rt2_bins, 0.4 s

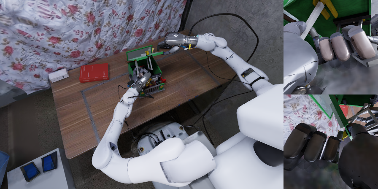R 594 -77 332, 37 44 -82, -71 -43 -55, 18, tips -60 -148 230, -60 -176 228, -25 -142 141, -5 -144 132, 11 -151 128. L 630 75 219, 98 -3 18, -5 -99 14, 9, tips -65 154 212, -67 175 217, -35 149 126, -22 154 116, -3 163 109. Camera 30 341 963, 46 -23 -86, -45 -89 0

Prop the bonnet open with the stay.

0 128 128 128 128 128 128 209 128 128 128 128 128 128 128 128 128 128 128 128 128 128 128 128 127 129 128 128 128 185 125 123 130 126 132 129 128 128 128 128 128 128 128 128 128
